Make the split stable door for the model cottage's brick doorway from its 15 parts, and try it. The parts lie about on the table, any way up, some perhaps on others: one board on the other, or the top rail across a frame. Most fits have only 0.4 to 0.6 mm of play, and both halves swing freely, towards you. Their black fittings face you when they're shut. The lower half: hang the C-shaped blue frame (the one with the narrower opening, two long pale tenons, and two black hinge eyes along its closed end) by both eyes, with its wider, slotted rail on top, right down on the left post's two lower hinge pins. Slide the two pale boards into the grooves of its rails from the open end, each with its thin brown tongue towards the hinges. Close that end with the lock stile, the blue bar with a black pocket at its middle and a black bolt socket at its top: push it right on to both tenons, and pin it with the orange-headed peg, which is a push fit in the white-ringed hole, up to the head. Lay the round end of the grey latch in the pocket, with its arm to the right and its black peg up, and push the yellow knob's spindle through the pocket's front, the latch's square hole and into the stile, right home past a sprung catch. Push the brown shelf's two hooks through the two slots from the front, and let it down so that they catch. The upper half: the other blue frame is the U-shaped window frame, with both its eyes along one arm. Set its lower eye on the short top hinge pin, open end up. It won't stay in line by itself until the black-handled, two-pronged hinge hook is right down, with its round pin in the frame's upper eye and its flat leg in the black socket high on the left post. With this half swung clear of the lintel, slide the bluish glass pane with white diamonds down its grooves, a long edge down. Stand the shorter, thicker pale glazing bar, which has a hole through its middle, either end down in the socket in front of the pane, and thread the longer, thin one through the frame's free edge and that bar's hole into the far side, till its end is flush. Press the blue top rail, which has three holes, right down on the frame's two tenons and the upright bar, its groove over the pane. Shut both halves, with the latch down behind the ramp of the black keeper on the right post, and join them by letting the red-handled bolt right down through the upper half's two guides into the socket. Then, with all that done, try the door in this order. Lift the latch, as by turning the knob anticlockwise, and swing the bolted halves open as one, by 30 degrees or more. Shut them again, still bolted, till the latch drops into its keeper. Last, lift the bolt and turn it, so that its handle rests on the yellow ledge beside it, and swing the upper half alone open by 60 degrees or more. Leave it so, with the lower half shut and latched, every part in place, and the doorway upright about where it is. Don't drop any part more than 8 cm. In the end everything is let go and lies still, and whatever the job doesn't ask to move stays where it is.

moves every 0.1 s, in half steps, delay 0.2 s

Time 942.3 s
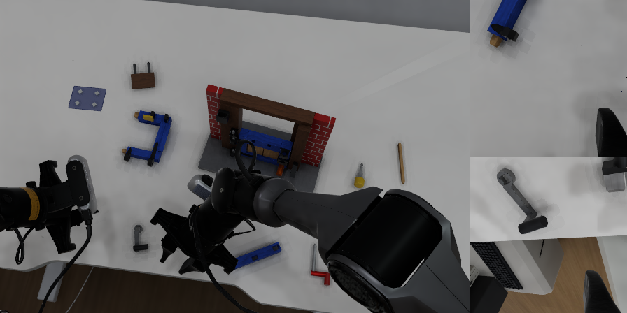C567 R474705290453586479578530446028 L437705314540586531528520406019

R480498529462580503500
R484500530460578504500
R486502532460576504500
R489504534460574504500
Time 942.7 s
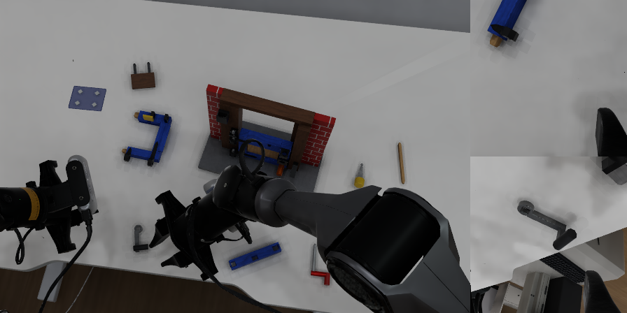C567 R469704293443581485547517414028 L437705314540586531528520406019

R483518525472552502500
R478534515484532498500
R485530508494516499500
R489514508498508498500
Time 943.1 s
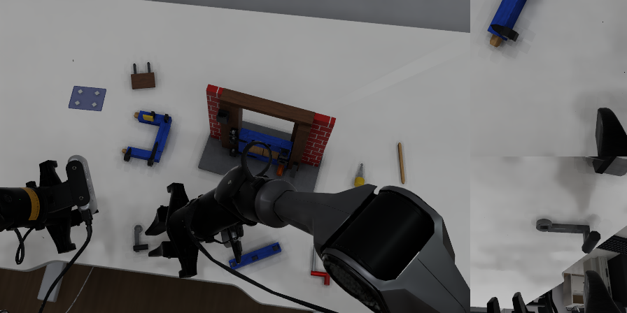C567 R466705296437577490516500401028 L437705314540586531528520406019

R495502509
R497498510
R499500508
R499500506
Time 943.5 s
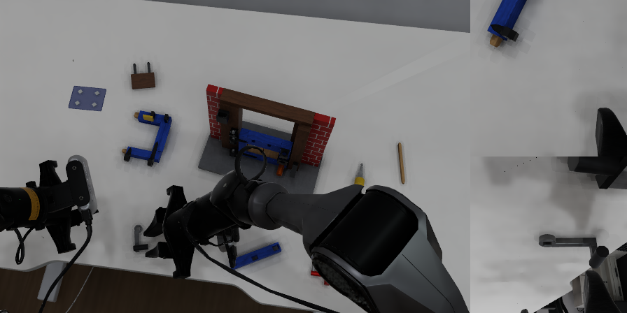C567 R464708297437577491511497401028 L437705314540586531528520406019

R499500506
R501502504
hold
hold
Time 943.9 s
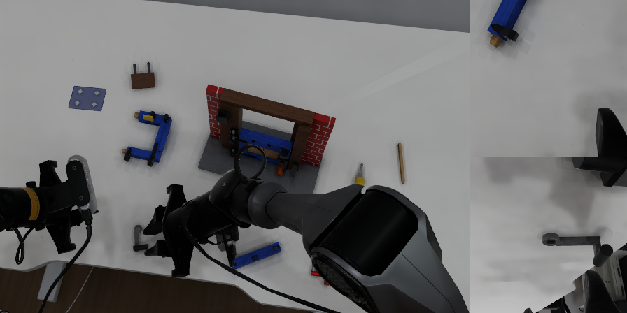C567 R464708297437577492510498401028 L437705314540586531528520406019

hold
hold
R492510499
R482522499502502500500
R475530497
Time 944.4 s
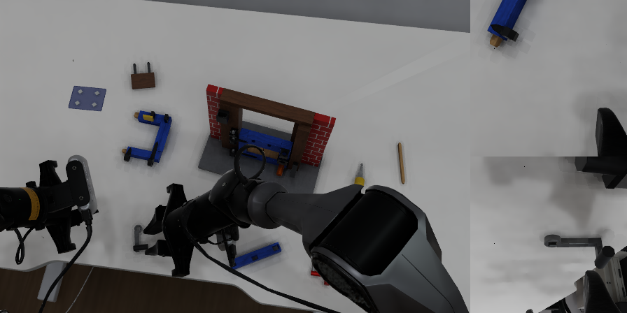C567 R464709298437578492510498401028 L437705314540586531528520406019

R471532496
R471524498
R476520499
R484510500
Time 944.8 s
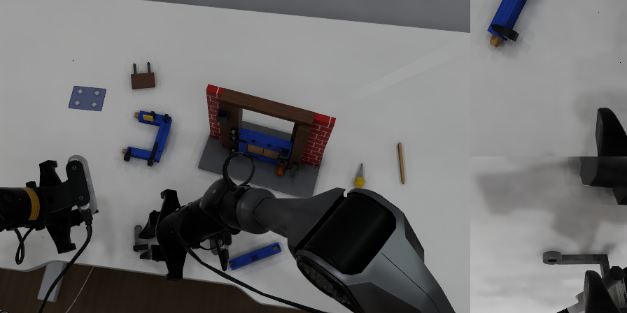C567 R460714297438578493510498401028 L437705314540586531528520406019

R490502501
R494498503500502502471
R496496503500502502471
R496496503500500502486
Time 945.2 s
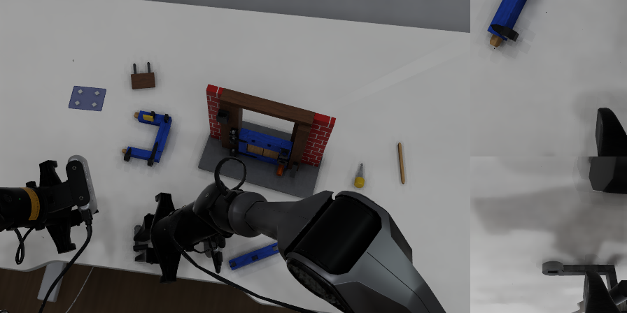C567 R459716297438578493510499401014 L437705314540586531528520406019

R496496501500500502493
R498498500500500502493
R498498500500500502493
hold
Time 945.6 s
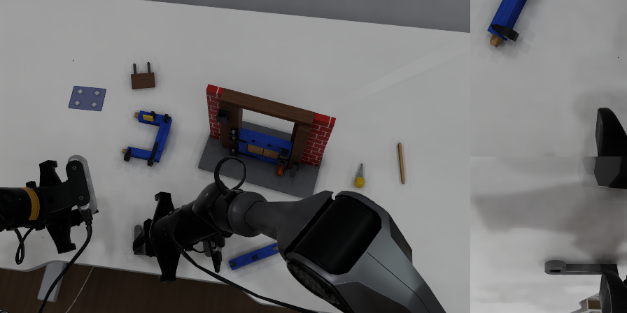C567 R459716297438578493510499400008 L437705314540586531528520406019

hold
hold
hold
R502478500
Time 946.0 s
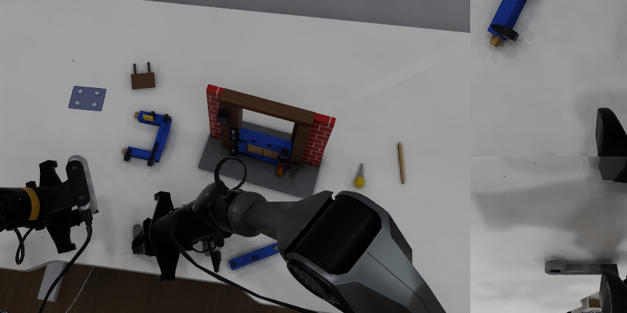C567 R458715297437578494510499400008 L437705314540586531528520406019

R500454500
R503446524526494500493
R510448545551488501493
R530470558569480488493
R547486564576480477493
R565492562574478465493
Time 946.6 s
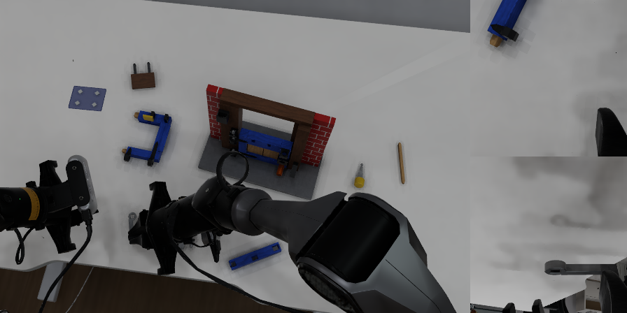C567 R458708301436577502514515402008 L437705314540586531528520406019

R578496556571474458493
R588494550566472450493
R593492546563470445493
R603492540556472440493
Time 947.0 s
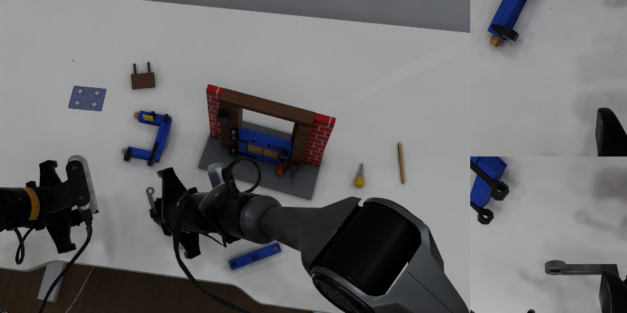C567 R470707312451582529535549420008 L437705314540586531528520406019

R610492539553472434493
R626496533546476427493
R635498528542482424493
R643494525538484422493
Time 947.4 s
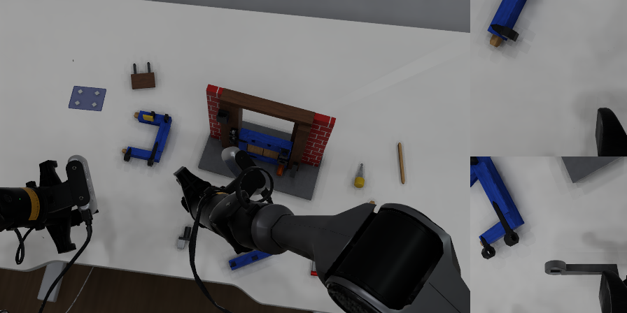C567 R484706317470584545561553441008 L437705314540586531528520406019

R646486522535486420493
R642472523535486418493
R636458521535484418493
R618450522532486425493
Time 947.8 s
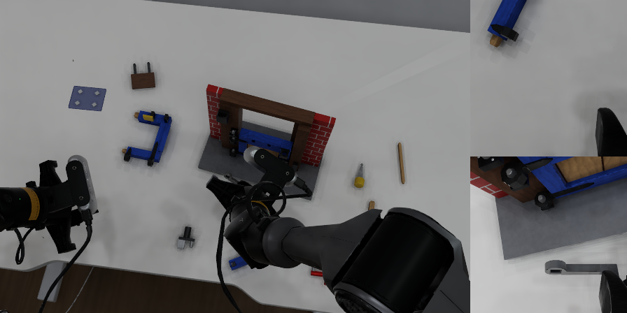C567 R506706320501580559584532456008 L437705314540586531528520406019

R602448522529486433493
R567466531520490457493
R542486541513492476493
R523496533507496489493
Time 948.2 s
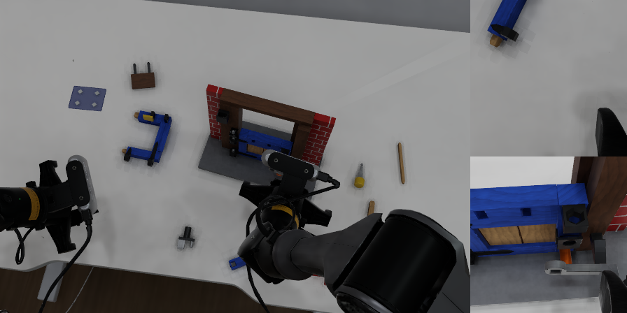C567 R524699323526564572594500466008 L437705314540586531528520406019

R515498520505498493493
R504494514506498497493
R502492512
R503492510
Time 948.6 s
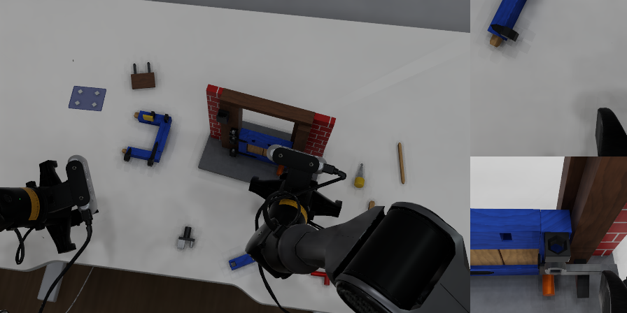C567 R526700326527562573595497468008 L437705314540586531528520406019

R503492510
R505492507
R505494507
R505494505
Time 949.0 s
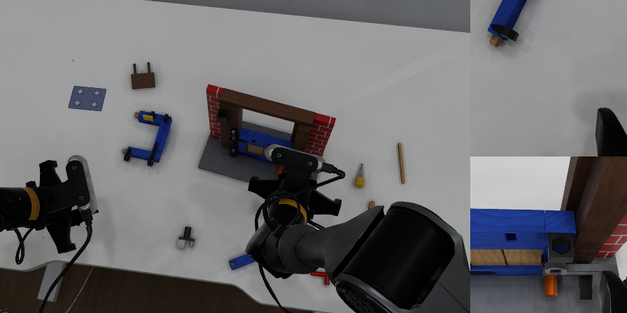C567 R526700326526562574595497469008 L437705314540586531528520406019

R505494505
R505494505
R505494505
R505494505
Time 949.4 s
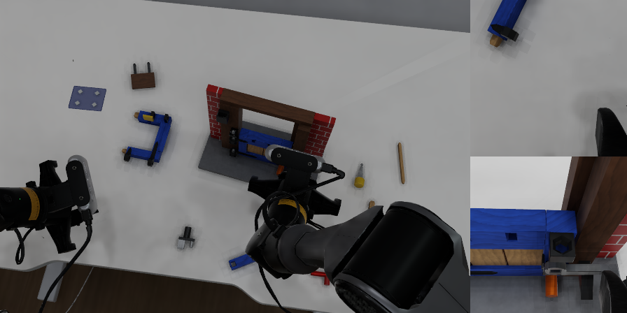C567 R526700326526562574595497469008 L437705314540586531528520406019

R505494503
R505494503
R505494503
R505494503
R505496503
R505496503
R504496501
R502496502
hold
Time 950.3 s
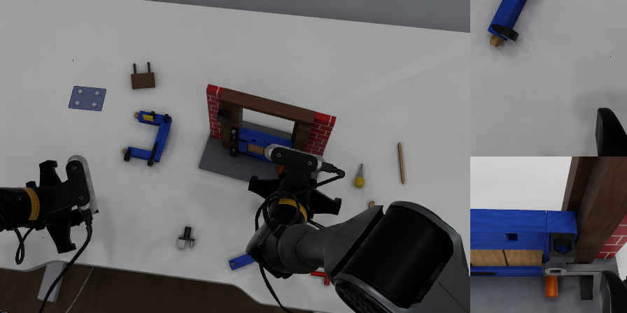C567 R526699327526561575595497469008 L437705314540586531528520406019

R484510490492496501493
R484512490492496503493
R484510490494496503493
R486510490494496503493
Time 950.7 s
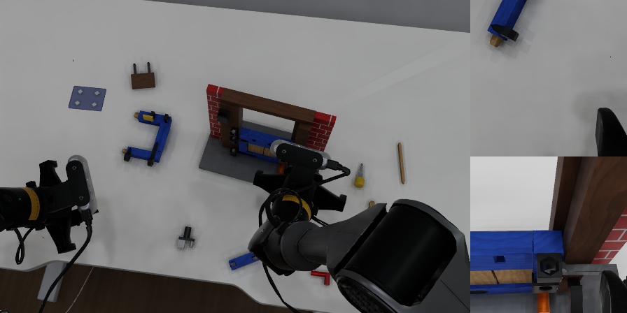C567 R528698328529558576594497466008 L437705314540586531528520406019

R489510491494496503493
R491508493
R495506495
R498502498
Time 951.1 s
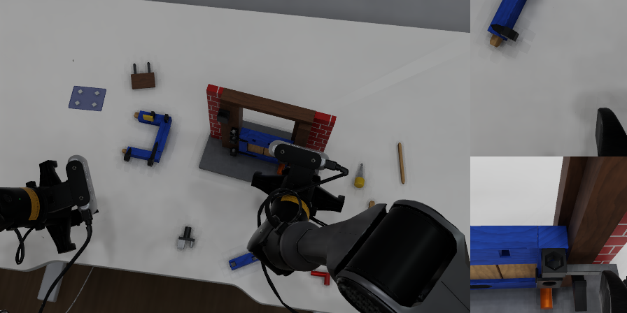C567 R527699327527560575595497467008 L437705314540586531528520406019

hold
hold
hold
R505498503502502500493
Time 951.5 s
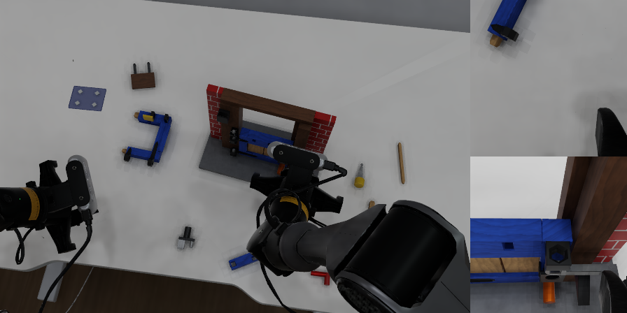C567 R527699327527561575595497468008 L437705314540586531528520406019

R509494505504504501493
R509494505
R506494503
R506496503
R506496503
R506496503
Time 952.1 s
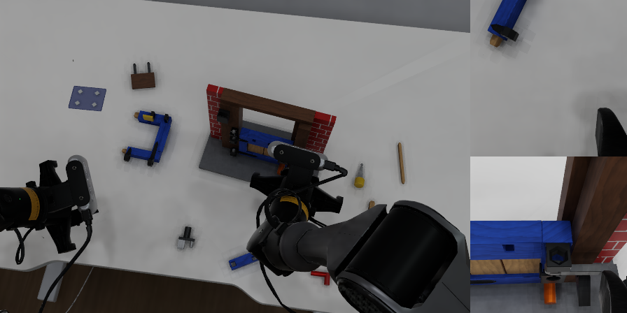C567 R527699327527561575595498467008 L437705314540586531528520406019

R506498503
R506496503
R506498503
R506498503
R504500501
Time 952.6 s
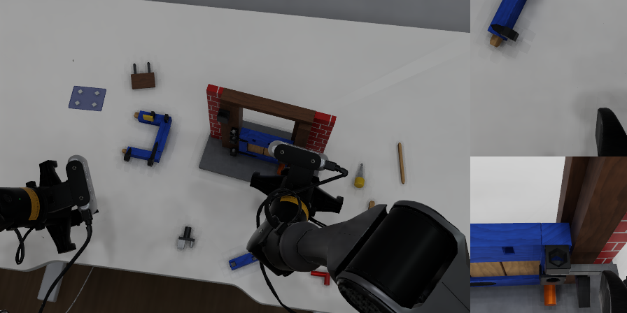C567 R527698327527560575594499467008 L437705314540586531528520406019

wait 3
R500506502496496499493
R499512504494494499493
R499512504494494499493
R496510501496496501493
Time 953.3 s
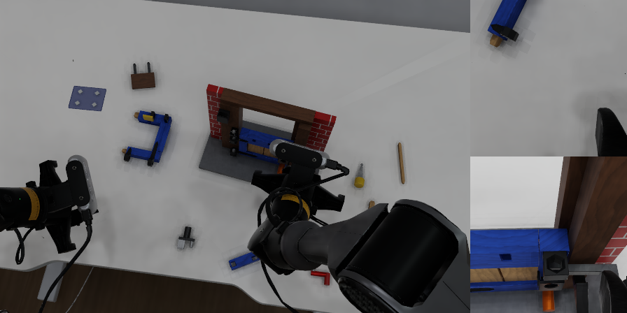C567 R528698328528560575594498467008 L437705314540586531528520406019

R498508498
R498508498
R498510498
R500512498
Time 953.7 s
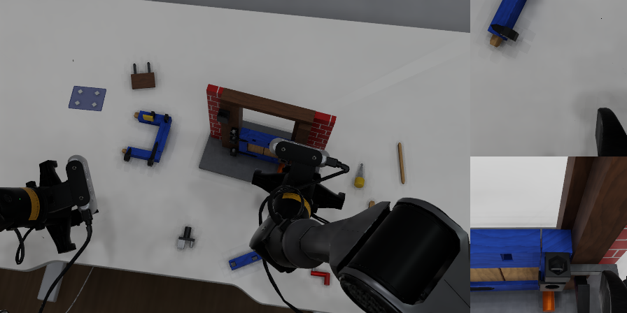C567 R527698328526560575595498468008 L437705314540586531528520406019

R500514498
R500514498
R500512498
R500508498
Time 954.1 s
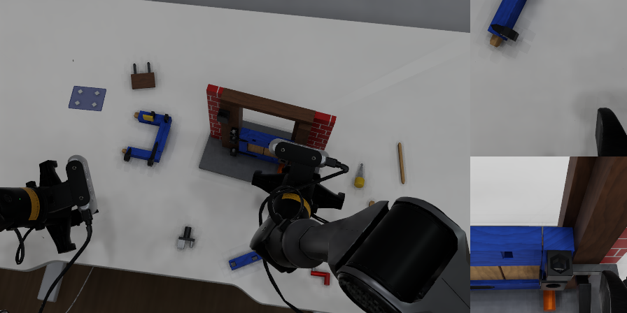C567 R527699329526560575595498469008 L437705314540586531528520406019

R500510498
R498514498
R498512498
R498508498
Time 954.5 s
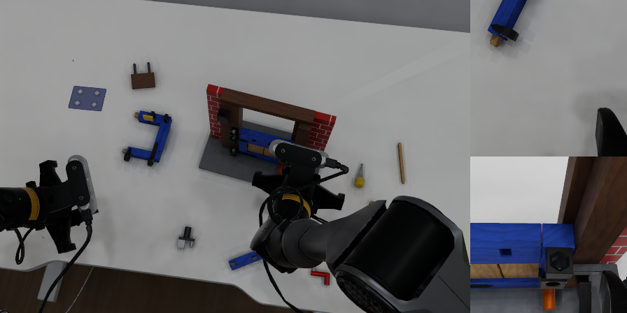C567 R528700328526560575595497469008 L437705314540586531528520406019

R496504499
R496502499
R496502499
R496502499
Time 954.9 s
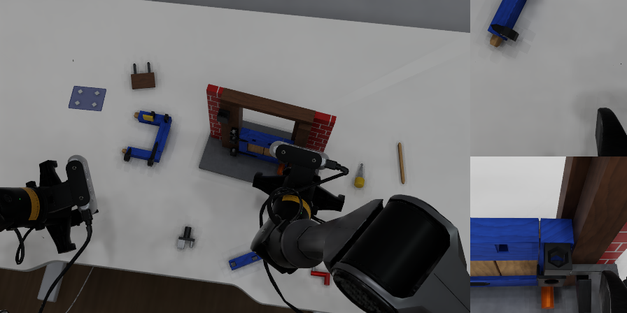C567 R528701328526561575595497469008 L437705314540586531528520406019

R496502499
R496502499
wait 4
R500510498
R501520496498500500493
R502516498
R500508500
R500504498
R500504498
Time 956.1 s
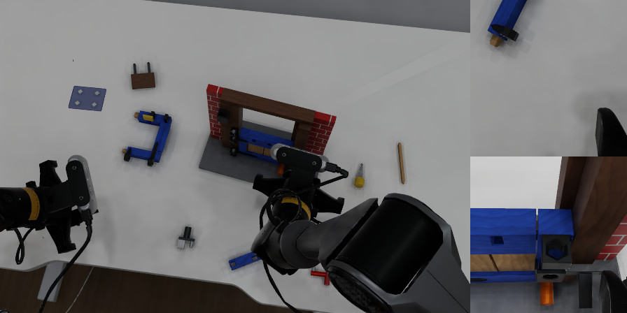C567 R528703328526561574595498468008 L437705314540586531528520406019

R500504498
R500504498
R500504498
R500504498
R500504498
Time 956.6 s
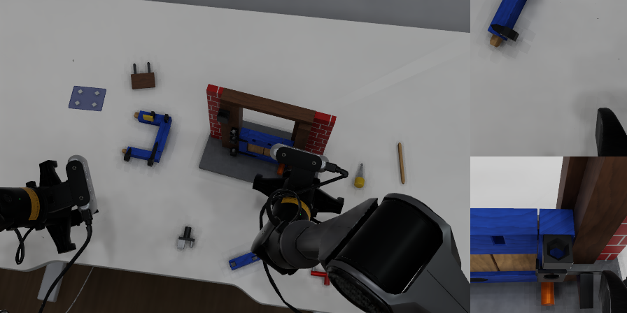C567 R528703328526561575595498468008 L437705314540586531528520406019

R500504498
R500504498
R502504498
hold
R500508500
R500514500
R500514498
R499514496
R501512496
R501510496
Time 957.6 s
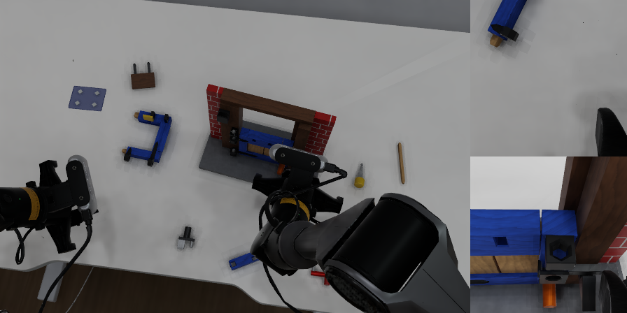C567 R528703328526560576595498469008 L437705314540586531528520406019

R502510498
R502510498
R502510498
R501510496
R502510498
R502510498
R502510498
R502510498
R502510498
R501516496494498501493
R501520496494498501493
R501520496494498501493
R503518495494498501493
R503518495492498501493
R501518496492498501493
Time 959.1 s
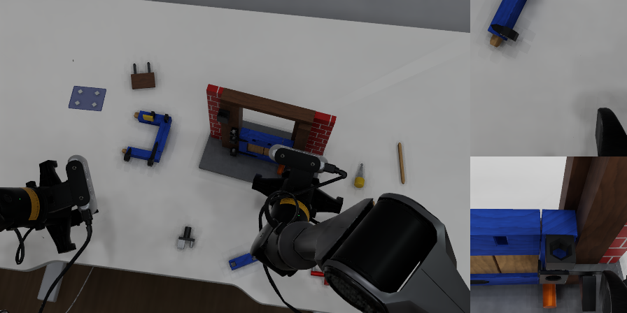C567 R528703328526559576595498469008 L437705314540586531528520406019

R501518496492498501493
R501520496492498501493
R501518496492498501493
R503518495492498501493
R503520495492498501493
R501518496492498501493
R501518496492498501493
R503518495492498501493
R503520494492498501493
R503516495494498501493
R502514498494498501493
R504512497494500501493
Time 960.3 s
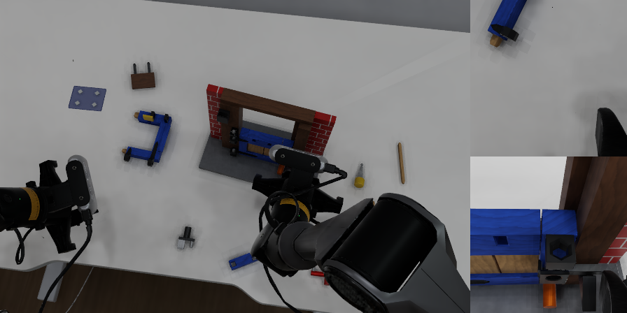C567 R528703328526559576595498469008 L437705314540586531528520406019

R504510497
R504508499
R504506499
R504504499
R504502501496500501493
R504500501
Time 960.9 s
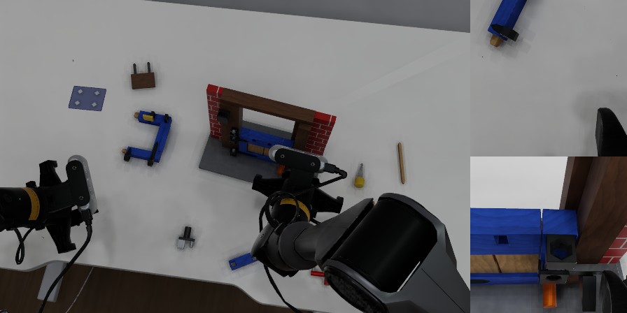C567 R528703328526559576595498470008 L437705314540586531528520406019

R504498501
R504500501
R504502499
R504506499
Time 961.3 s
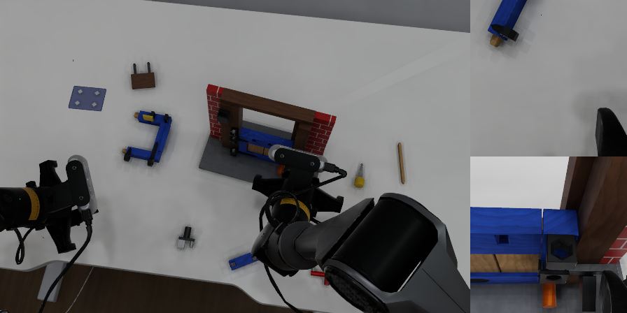C567 R528703329526559576595497470008 L437705314540586531528520406019

R504506499
R504508497
R504512497494502503493
R504514497494502503493
R503514495494502503493
R503516495494502503493
R501520496492500503493
R501520494492500503493
R501522494492500503493
R503522494492500501493
R503522494492500501493
R503522494492500501493
R501522494492500501493
R501522494492500501493
R501522494492500503493
R501522494492500503493
R503522494492500501493
R503522494492500501493
R501522494492500501493
R503522494492500501493
R501522494492500501493
R501522494492500501493
R503520494492500503493
R501518496492500503493
R503516495492500503493
R501512496492500501493
R502510498494502501493
R504508497494502503493
R504506497494502503493
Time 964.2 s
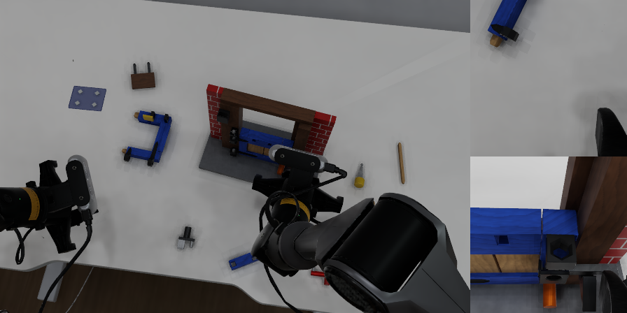C567 R528703329526559576595497470008 L437705314540586531528520406019

R504504499494502503493
R504502499
R504500499
R504498499496504503493
R504496501
